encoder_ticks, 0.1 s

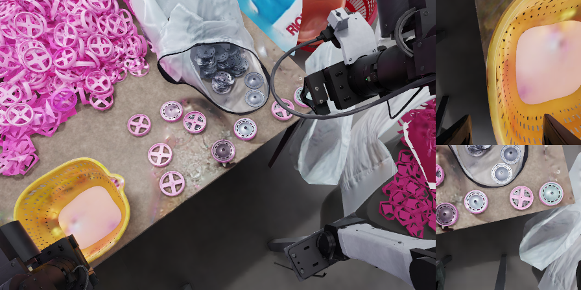R joints -13 78 98 -84 -6 -11, 274 -277 292, 43 0 -90, -1 -100 0, 98. L joints 13 64 53 -65 0 -85, 207 279 127, 23 6 -97, 96 13 23, 53. Camera 118 17 706, 32 -15 -94, -42 -91 0
1900,2936,3158,1087,1984,1919,98,2194,2778,2648,1307,2042,1084,53

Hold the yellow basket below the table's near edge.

1900,2936,3158,1087,1984,1919,98,2137,2780,2590,1363,2022,998,41
